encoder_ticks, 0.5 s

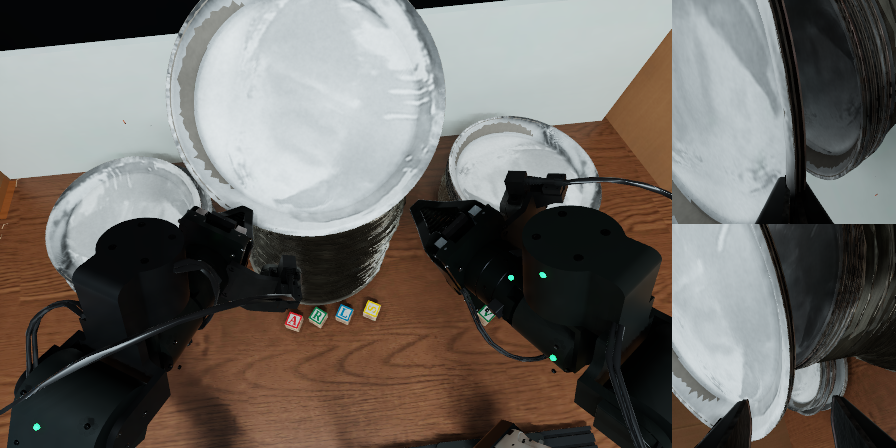R joints 33 76 127 -75 6 75, 255 -100 514, 82 39 -43, -22 -47 -86, 38. L joints -30 77 117 -65 -6 101, 297 104 491, 84 -34 -42, -28 39 -88, 4. Camera 54 11 912, 46 -3 -89, -10 -99 -2
2428,2917,3490,1198,2118,2902,38,1705,2924,3376,1312,1978,3201,4

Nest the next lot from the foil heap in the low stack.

2392,2916,3390,1299,2079,2889,38,1705,2923,3376,1312,1978,3201,0
